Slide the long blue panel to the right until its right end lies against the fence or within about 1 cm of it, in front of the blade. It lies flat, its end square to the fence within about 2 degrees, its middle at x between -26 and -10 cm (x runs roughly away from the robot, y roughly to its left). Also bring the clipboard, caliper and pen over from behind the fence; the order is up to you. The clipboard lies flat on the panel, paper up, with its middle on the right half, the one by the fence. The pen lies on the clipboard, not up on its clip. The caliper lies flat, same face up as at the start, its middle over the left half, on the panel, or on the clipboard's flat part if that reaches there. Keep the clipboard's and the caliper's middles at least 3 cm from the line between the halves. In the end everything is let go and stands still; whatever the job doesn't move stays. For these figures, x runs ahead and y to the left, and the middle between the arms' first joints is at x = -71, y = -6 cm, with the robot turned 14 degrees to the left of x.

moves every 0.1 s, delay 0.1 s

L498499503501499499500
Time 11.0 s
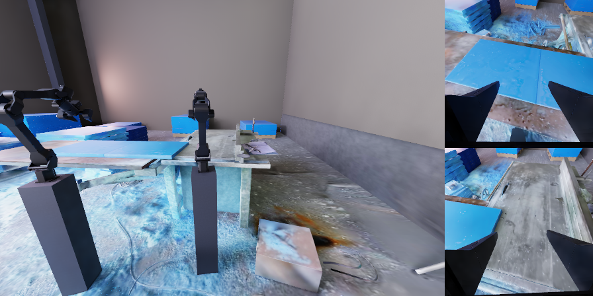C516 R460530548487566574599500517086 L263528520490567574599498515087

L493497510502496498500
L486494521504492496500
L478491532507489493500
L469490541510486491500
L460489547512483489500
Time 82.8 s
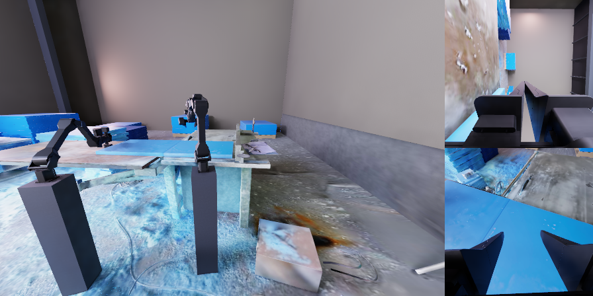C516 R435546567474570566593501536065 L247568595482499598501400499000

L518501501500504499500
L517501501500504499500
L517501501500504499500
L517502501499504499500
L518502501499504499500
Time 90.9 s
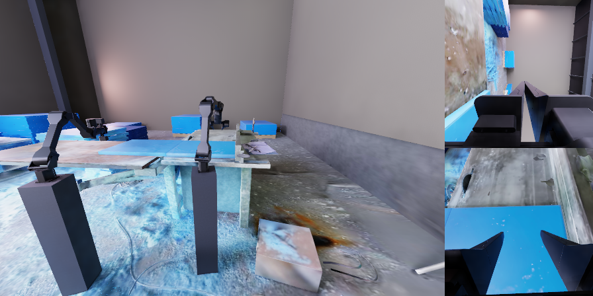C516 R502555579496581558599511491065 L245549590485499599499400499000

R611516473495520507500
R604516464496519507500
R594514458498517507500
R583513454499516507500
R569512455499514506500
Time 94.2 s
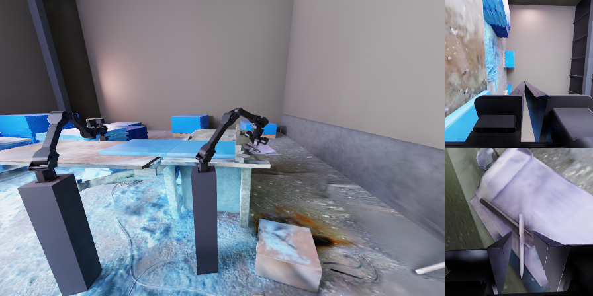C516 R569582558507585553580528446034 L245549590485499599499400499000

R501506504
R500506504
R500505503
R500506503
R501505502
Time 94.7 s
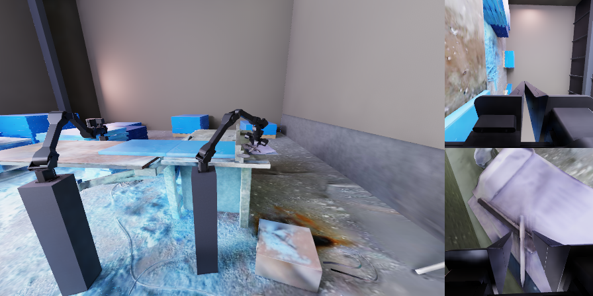C516 R569585559506585553580528446034 L245549590485499599499400499000

R501504502
R501504502
R501504503
R500503502
R501502502
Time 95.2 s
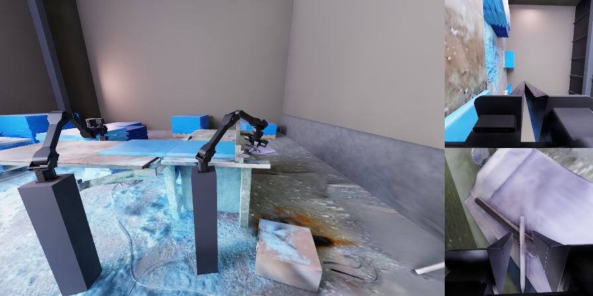C516 R569587560506585553580528446034 L245549590485499599499400499000

R500504502
R501505502
R500505502
R501503501
R501502501
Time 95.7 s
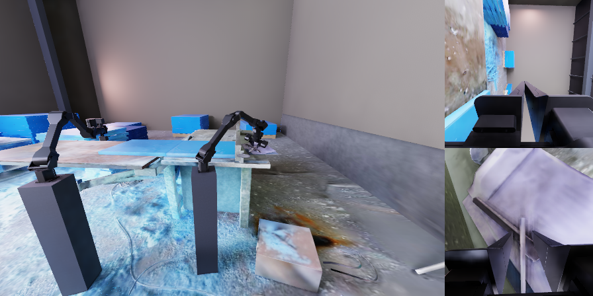C516 R569588561506585553580528446034 L245549590485499599499400499000

R501503502
R500503502
R500502501
hold
hold
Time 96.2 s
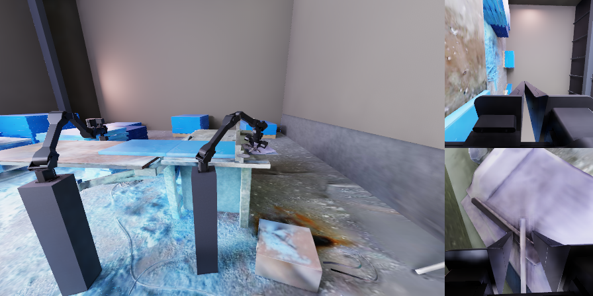C516 R569589562506585553580528446034 L245549590485499599499400499000

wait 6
R500500501500500500495
R499500500500500500495
R500501499500500500492
R500500501500500500492
R500499501500500500495
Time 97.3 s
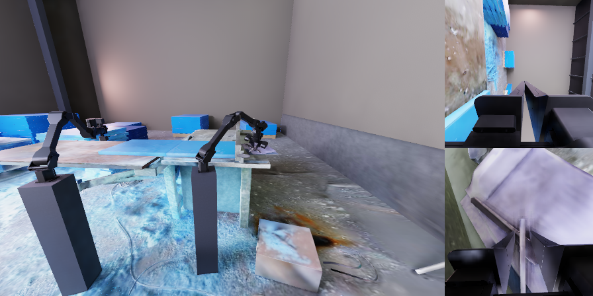C516 R569589562506584553580528446018 L245549590485499599499400499000

R500500501500500500492
R500500499500500500492
R500500500500500500494
R499501500499500500495
R500500500500500500495
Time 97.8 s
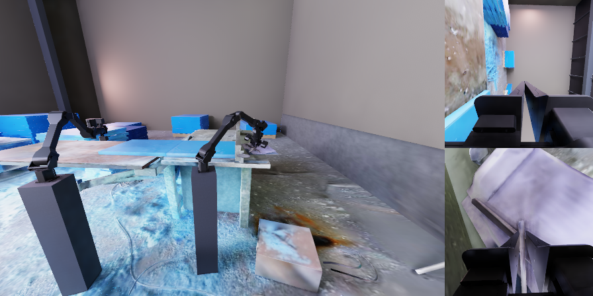C516 R569589562507584553580527446007 L245549590485499599499400499000

R500502499500500500495
R500500500500500500495
R500500500500500500495
R500494500500500499506
R499488500
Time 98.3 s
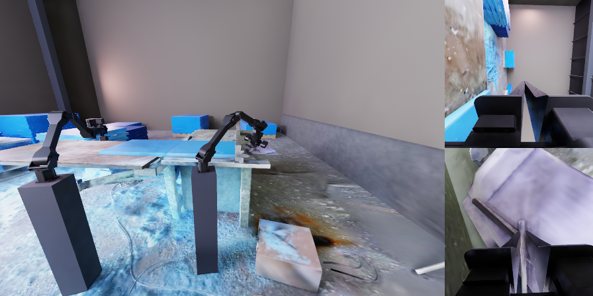C516 R569589562507585553580527446007 L245549590485499599499400499000

R500485499501500499500
R500482500503500498500
R500487500
R500487499
R500484499502500498500
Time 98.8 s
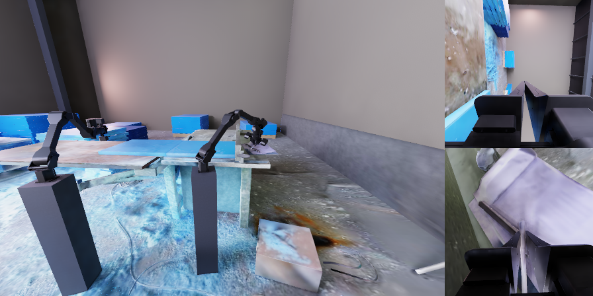C516 R569584562508584554580527446007 L245549590485499599499400499000

R500481500502500497500
R500486500
R499486500502500499500
R499484499503500498500
R499482499503500498500
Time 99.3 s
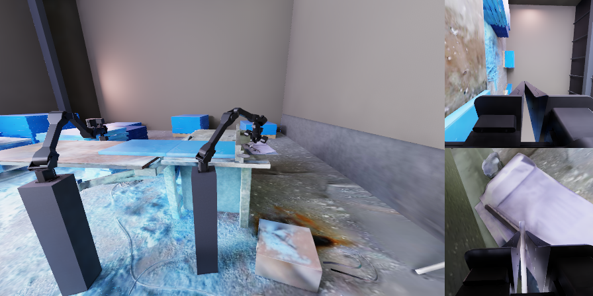C516 R568577561510582556581526447007 L245549590485499599499400499000

R499482500502500498500
R499486500
R499485499502500498500
R500484499502500498500
R500482499502500498500
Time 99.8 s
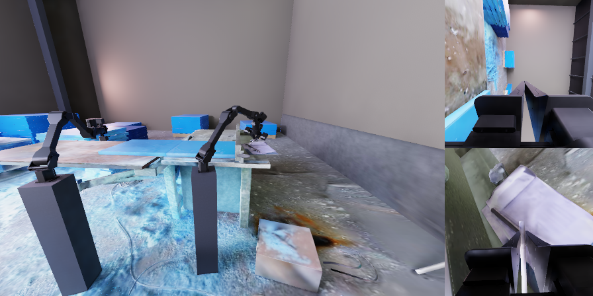C516 R568571561512581558581525448007 L245549590485499599499400499000

R499482499503500498500
R499486499
R499486499502500498500
R500484499
R500482499502500498500
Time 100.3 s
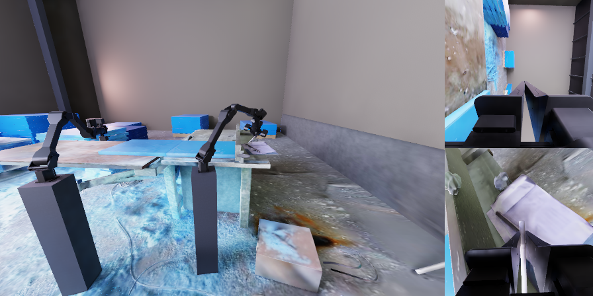C516 R568564561514579560582525448007 L245549590485499599499400499000

R499481499503500497500
R499486499502500498500
R498486500502500498500
R498483500
R499482499502500498500
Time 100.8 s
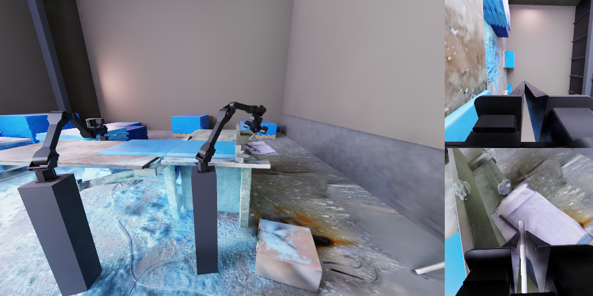C516 R568558560516577562582524449007 L245549590485499599499400499000

R499481499503500498500
R499485499502499498500
R499485500502499498500
R499484499502500498500
R498482500503500498500
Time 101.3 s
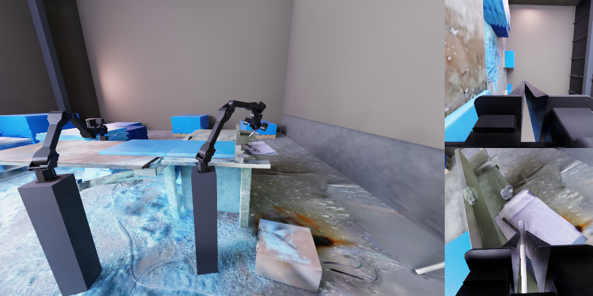C516 R567551560518575564583523450007 L245549590485499599499400499000

R498480499503500498500
R499485499
R499486499502500498500
R499484499502500498500
R499482499502500498500
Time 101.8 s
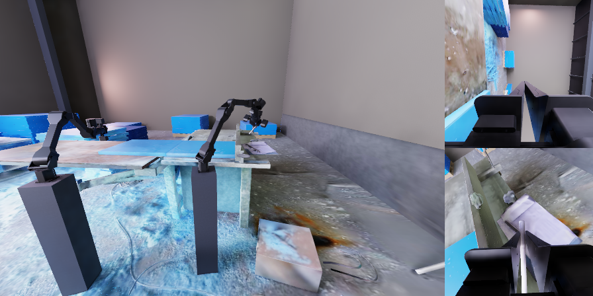C516 R567545559520573566584523450007 L245549590485499599499400499000

R499481498502500497500
R499488499
R499487499502500498500
R499485499
R499487499
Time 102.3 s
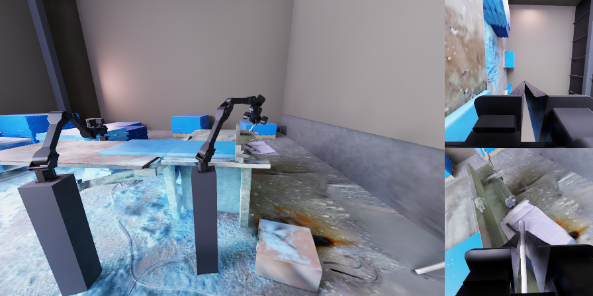C516 R567538559521571567584522450007 L245549590485499599499400499000

R499492500
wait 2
R500497499
R500498500
hold
R500498500
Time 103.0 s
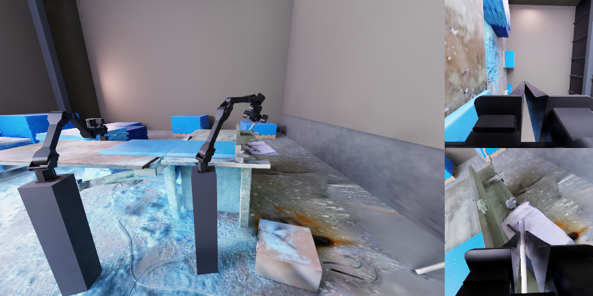C516 R566537559522570568584522451007 L245549590485499599499400499000

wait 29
R493505505499499500500
R474517517496496502500
R448535530490492503500
R424548536485489503500
R407556533482486502500
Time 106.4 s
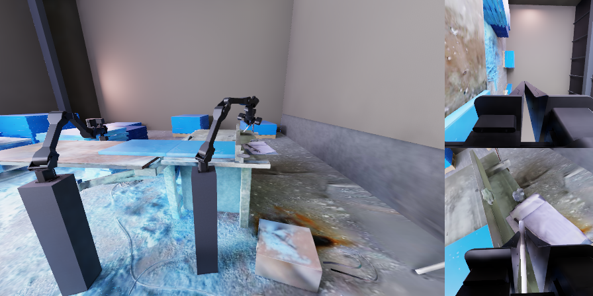C516 R548548568513579560588518457007 L245549590485499599499400499000

R400557523481485500500
R402554511481485498500
R413547499483486495500
R433536492487489495500
R460521492493493496500
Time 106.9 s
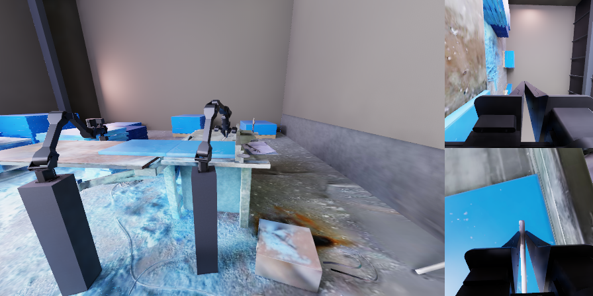C516 R502572572505593536597504478007 L245549590485499599499400499000

R485508497497497498500
R498501499
hold
hold
hold
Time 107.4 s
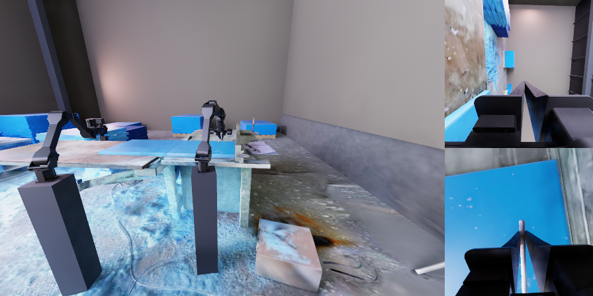C516 R499574571505594534598502480006 L245549590485499599499400499000

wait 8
R501504500
R501509500
R500509500
R499507500
R499507500
R500508500
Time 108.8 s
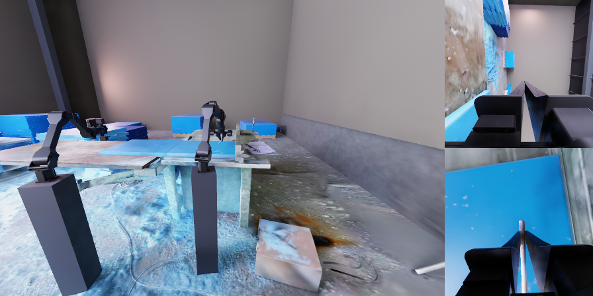C516 R499578571505594534598502480006 L245549590485499599499400499000

R500506500
R500505500
R500505500
R500506501
R500505501
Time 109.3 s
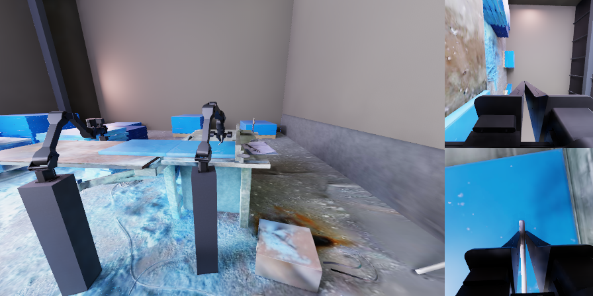C516 R499580571505594534598502480006 L245549590485499599499400499000

R500505500
R499503500
R499505499
R499505500
R500505500
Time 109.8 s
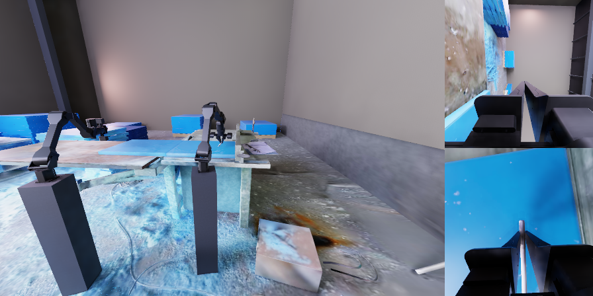C516 R499582571505594534598502480006 L245549590485499599499400499000

R500505500
R500503500
R500504500
R500503500
R500504500
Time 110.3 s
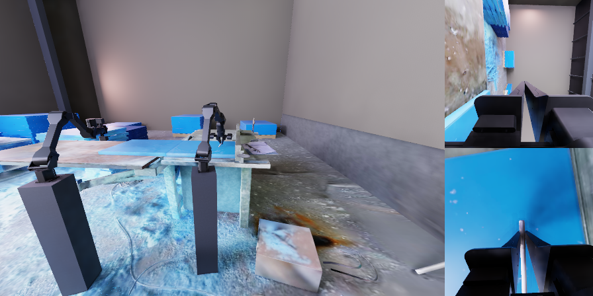C516 R499584571505594534598502480006 L245549590485499599499400499000

R499503500
hold
hold
hold
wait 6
R500499500500500500540
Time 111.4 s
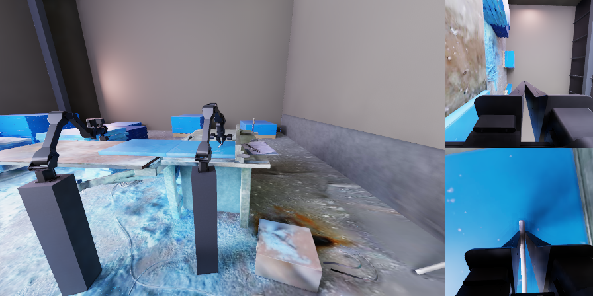C516 R499585571505594534598502480006 L245549590485499599499400499000

R501499500500501500540
R500494500500500500540
R501490500500500500540
R500486500500500500530
R500484500501500500514
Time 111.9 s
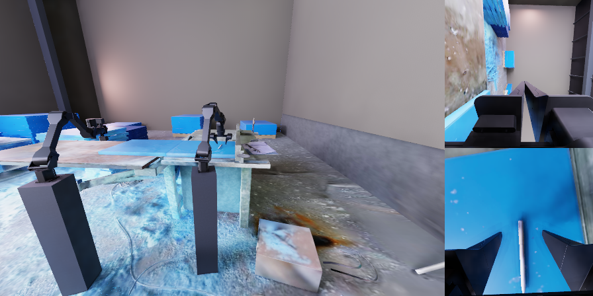C516 R499582571505594533598502480086 L245549590485499599499400499000

R500487500
R500488500
R500488500
R500491500
R500495500
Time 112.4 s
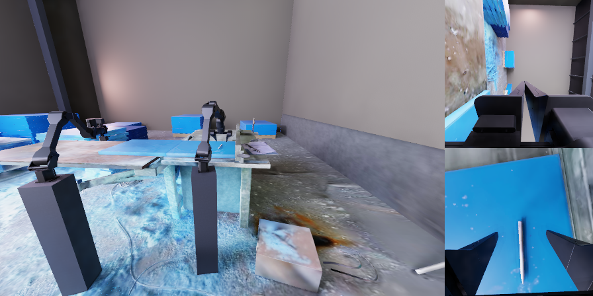C516 R499576571505594534598502480086 L245549590485499599499400499000

hold
hold
hold
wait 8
R506493500501503501500
R525473498504511504500
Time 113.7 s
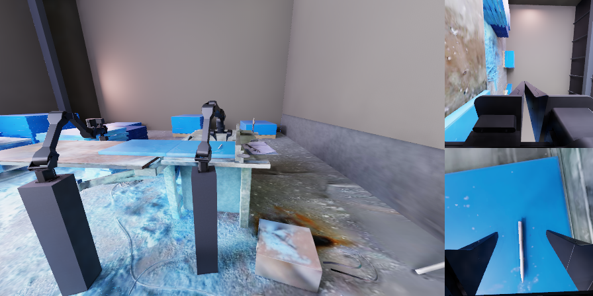C516 R499575571506594534598502479086 L245549590485499599499400499000

R548448492509521507500
R565426480513529510500
R570415467516532511500
R564414455516532510500
R551421450515529508500
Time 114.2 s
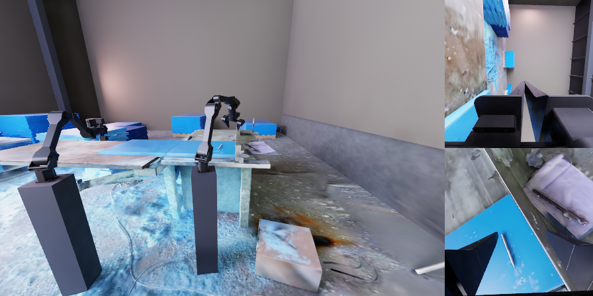C516 R529541560513586550575524439086 L245549590485499599499400499000

R534438454513523507500
R519462470508514505500
R507485488503506502500
R501498498
R500502501
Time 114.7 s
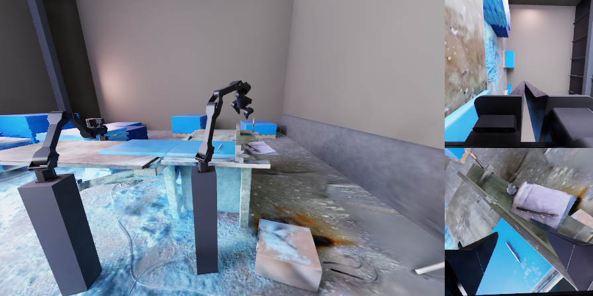C516 R538523548519581556558537427086 L245549590485499599499400499000

hold
hold
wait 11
R502501500
R510506502501502501500
R520513505503505501500
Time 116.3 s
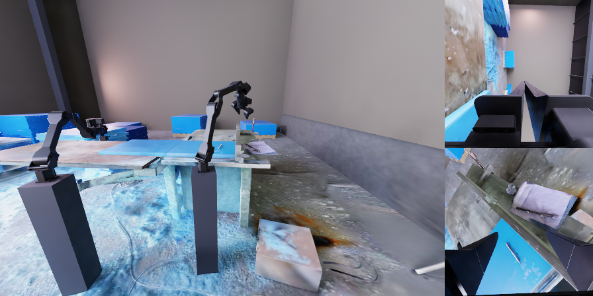C516 R540524548520580556557537427086 L245549590485499599499400499000

R530520508505507502500
R538527508506509502500
R544533505506510503500
R549537502507512503500
R552541497508513503500
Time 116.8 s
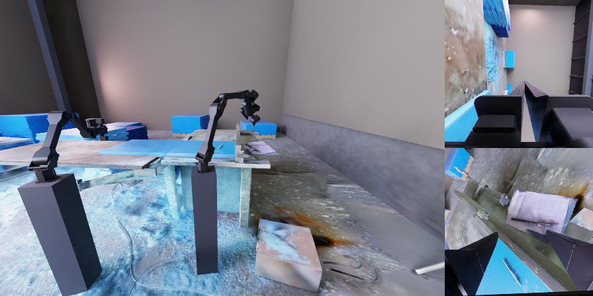C516 R559538551527576560543546422086 L245549590485499599499400499000

R553544491509513503500
R551547486509513503500
R547548482509513502500
R542546478509513502500
R537544474509512502500
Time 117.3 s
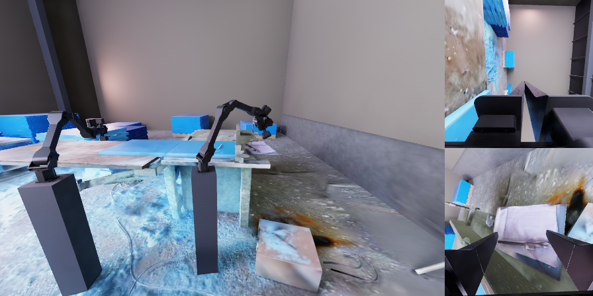C516 R583562543539567563522560423086 L245549590485499599499400499000

R531542473508511502500
R525538473507510501500
R519532476506508501500
R513525479505506501500
R508518484504505501500
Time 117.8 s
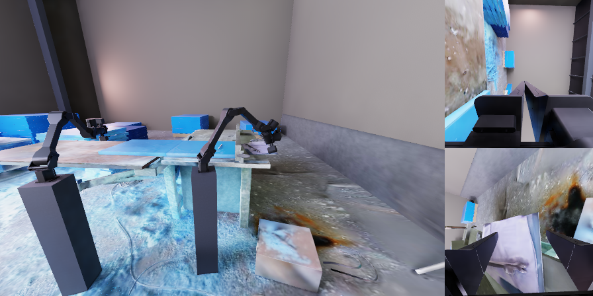C516 R595580530548561563508569428086 L245549590485499599499400499000

R504512491503503500500
R502505497
R500502499
hold
hold
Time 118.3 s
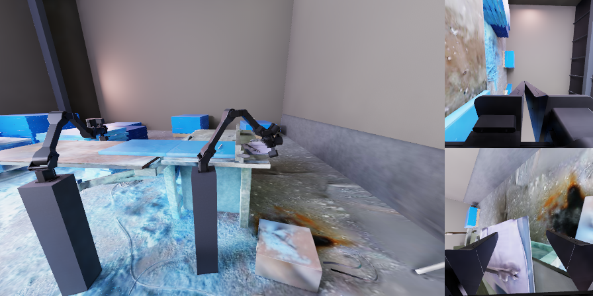C516 R596583528550559563505571430086 L245549590485499599499400499000

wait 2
R502502504499499501500
R503503509
R504504511
R504506510500499501500
R505504510
R504506509500499502500
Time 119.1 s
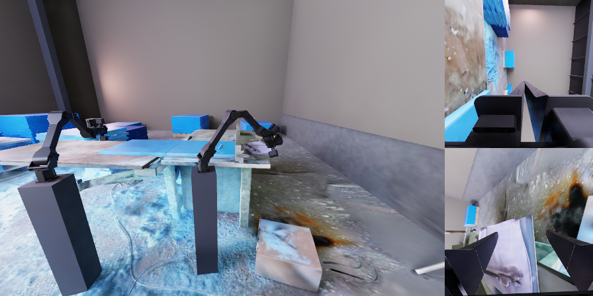C516 R598585532548560564506570429086 L245549590485499599499400499000

R505505510
R505506510500499501500
R505506510
R505507509
R506508507
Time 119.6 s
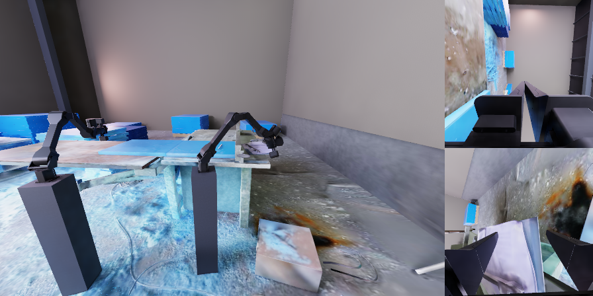C516 R600588537546561564506570429086 L245549590485499599499400499000

R506507507
R506507508
R506508507
R506508508
R506509507
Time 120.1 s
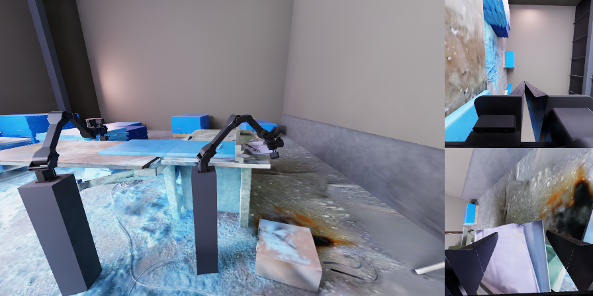C516 R602591541546561564506570429086 L245549590485499599499400499000

R506507508
R505505509
R503501507501500500500
R501498506502500501500
R501493505505501500500
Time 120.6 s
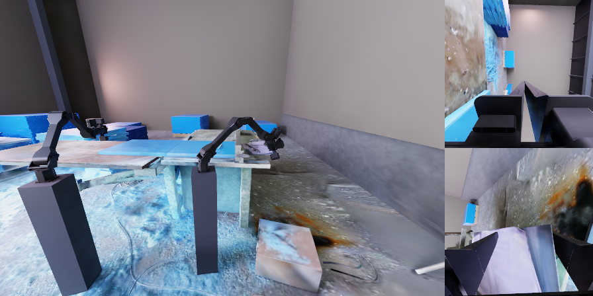C516 R604593545546560565506571430086 L245549590485499599499400499000

R500491504507501499500
R500488502510503498500
R500485502512503498500
R501484501513504497500
R502483500513504497500
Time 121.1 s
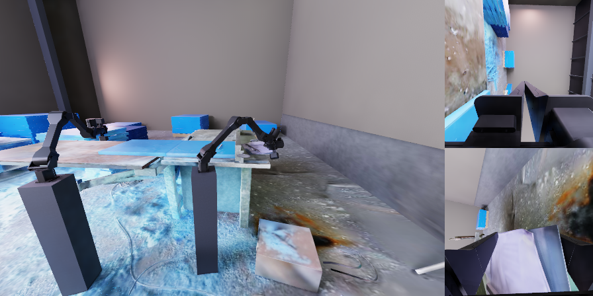C516 R605588545551548571504582442086 L245549590485499599499400499000

R501482500513505497500
R500482499513505497500
R500483499513504498500
R501483498513504498500
R500483498512503499500
